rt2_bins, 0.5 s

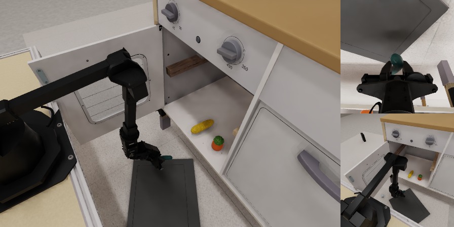R 301 -8 91, 55 -4 -84, 2 100 -3, 21. Camera 151 -314 742, 35 54 -76, 84 -54 0

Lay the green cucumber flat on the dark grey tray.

0 120 122 100 131 124 122 185
